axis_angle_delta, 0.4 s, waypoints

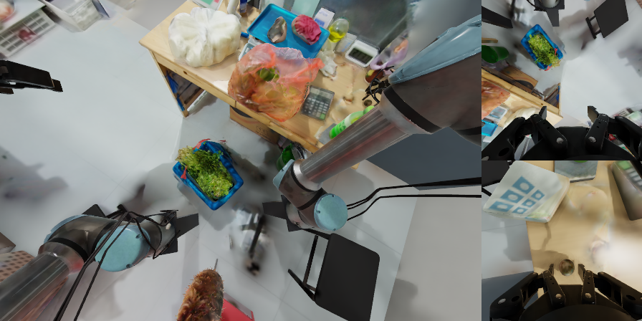R 461 -754 22, 0 0 -100, 76 65 0, 58. L 370 378 346, 48 0 -88, 2 100 1, 88. Camera 70 1 650, 26 -10 -96, -15 -99 6

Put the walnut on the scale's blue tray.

right position: 0.0 0.1 -0.3; rotation: 0.36 0.47 -0.81 0.2; gripper: 0.6
